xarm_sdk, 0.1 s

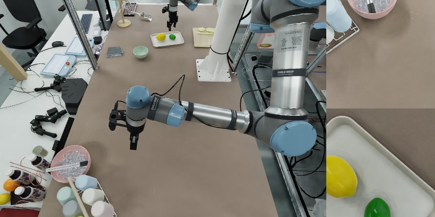R 341 -469 98, 1 -1 -100, -58 -81 0, 76. L 514 780 287, 18 1 -98, 3 -100 -1, 88. Camera 365 1116 1010, 3 -57 -82, -100 -4 -1
right.set_servo_cartesian([341.5, -468.6, 98.3, 180.0, -0.5, -35.5])
right.set_gripper_position(741)
left.set_servo_cartesian([514.2, 779.8, 287.4, -179.5, -10.4, 1.7])
left.set_gripper_position(850)

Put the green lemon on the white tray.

right.set_servo_cartesian([336.5, -536.9, 176.6, 179.8, -0.6, -35.5])
right.set_gripper_position(742)
